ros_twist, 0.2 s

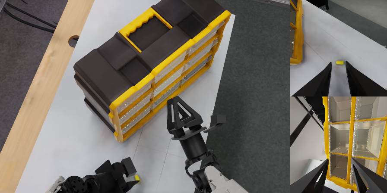R 470 -73 226, 93 16 32, 31 13 -94, 59. L 349 75 46, 10 -73 -67, -98 -17 4, 36. Camera 171 87 1077, 36 -10 -93, -27 -96 0

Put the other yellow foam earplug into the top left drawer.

right_twist: {linear: {x: -0.015, y: 0.056, z: 0.054}, angular: {x: 0.07, y: -0.11, z: 0.02}}
right_gripper: {position: 0.060}
left_twist: {linear: {x: -0.007, y: 0.006, z: -0.003}, angular: {x: 0.00, y: 0.06, z: 0.25}}
left_gripper: {position: 0.037}
